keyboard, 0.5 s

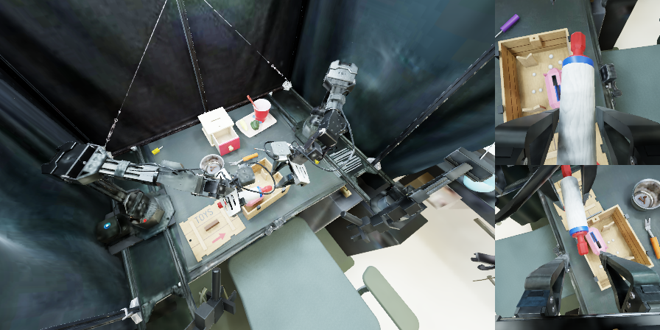R 91 568 290, -59 79 -18, -18 9 98, 45. L -18 615 249, 52 83 19, 36 -1 -93, 39. Camera 837, 0 85 52, 100 0 0

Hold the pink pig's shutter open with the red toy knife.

R> a5 f7 w50 k2 e4 l5 L> d9 f21 w45 q5 x39
